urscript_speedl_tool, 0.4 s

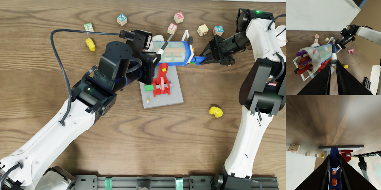R 250 790 403, -65 76 -8, 12 0 -99, 21. L 58 598 313, 67 42 61, 74 -44 -51, 13. Camera 856, 3 95 32, 100 -4 0

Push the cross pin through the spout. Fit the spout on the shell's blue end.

speedl(in_tool([-0.003, -0.001, -0.002, 0.02, -0.01, 0.00]), a=5) # right
rq_move(255) # right
speedl(in_tool([-0.201, 0.035, 0.108, -0.06, -0.12, -1.00]), a=5) # left
rq_move(255) # left
